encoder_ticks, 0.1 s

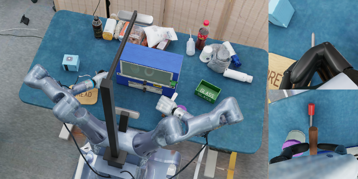R joints 38 -60 -4 -116 -101 46 -56, 274 -164 108, 24 -6 -97, 25 97 1, 16, tips -1 96 113, -14 113 143, -20 78 90, -37 80 83, -54 81 72. L joints -35 -76 -5 -98 71 44 94, 396 263 49, 42 44 -80, 49 -84 -21, 16, tips -1 97 117, 18 112 147, 19 79 82, 36 83 73, 54 83 67. Camera -562 -215 1787, 47 13 -87, 26 -96 0
2476,1367,2003,734,903,2572,1405,16,-1,96,113,-14,113,143,-20,78,90,-37,80,83,-54,81,72,1653,1186,1989,938,2856,2552,3123,16,-1,97,117,18,112,147,19,79,82,36,83,73,54,83,67

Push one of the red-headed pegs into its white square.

2565,1292,2030,757,917,2505,1403,0,-1,96,113,-14,113,143,-20,78,90,-37,80,83,-54,81,72,1653,1186,1989,937,2856,2552,3123,0,-1,97,117,18,112,147,19,79,82,36,83,73,54,83,67
